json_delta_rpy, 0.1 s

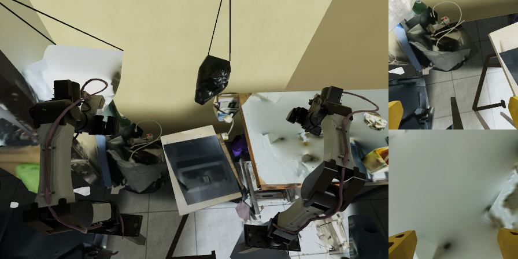R 411 -410 202, 48 0 -88, -35 -91 -20, 73. L 265 348 288, 45 -6 -89, 0 -100 7, 94. Camera -130 4 916, 55 2 -83, 8 -100 2

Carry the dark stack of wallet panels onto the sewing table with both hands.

{"right": {"position": {"x": -6.1, "y": 13.1, "z": 0.3}, "rotation": {"roll": 1.1, "pitch": 0.2, "yaw": 2.0}, "grip": 0.78}, "left": {"position": {"x": -3.5, "y": -4.8, "z": -6.7}, "rotation": {"roll": -2.2, "pitch": 0.8, "yaw": -0.2}}}
